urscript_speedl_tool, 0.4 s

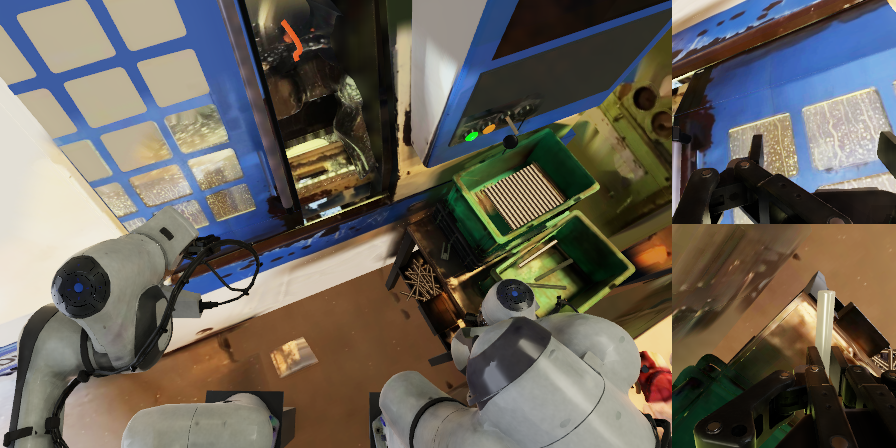R 386 1124 150, 16 98 -7, -93 17 31, 12. L -297 752 277, 1 87 49, -100 -1 2, 88. Camera 1143, -1 93 38, 100 1 0

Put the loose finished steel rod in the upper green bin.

speedl(in_tool([-0.011, 0.033, -0.061, -0.05, 0.10, -0.15]), a=5) # right
rq_move(254) # right
speedl(in_tool([0.000, 0.000, 0.000, 0.00, 0.00, 0.00]), a=5) # left
rq_move(2) # left
